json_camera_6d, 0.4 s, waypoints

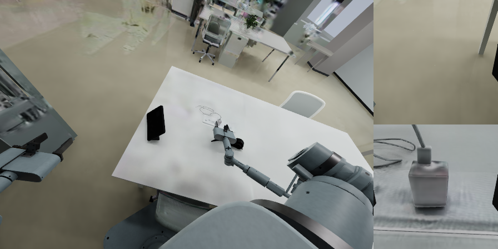R 276 4 1014, 6 -56 83, 95 28 12, 84. L -552 64 540, -4 -53 85, 95 23 19, 88. Base. Head -34 60. Camera 803, 27 -55 -80
{"right": {"position": [0.276, 0.004, 1.014], "rotation": [0.297, -0.779, -0.553, 0.953, 0.281, 0.116], "gripper": 0.084}, "left": {"position": [-0.552, 0.064, 0.540], "rotation": [0.296, -0.816, -0.496, 0.954, 0.231, 0.191], "gripper": 0.088}, "base": [0.000, 0.000, 0.000], "head": [-0.592, 1.047]}

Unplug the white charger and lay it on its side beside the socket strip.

{"right": {"position": [0.273, -0.004, 1.035], "rotation": [0.305, -0.777, -0.551, 0.950, 0.289, 0.118], "gripper": 0.071}, "left": {"position": [-0.552, 0.064, 0.540], "rotation": [0.296, -0.816, -0.496, 0.954, 0.230, 0.191], "gripper": 0.088}, "base": [0.000, 0.000, 0.000], "head": [-0.593, 1.048]}
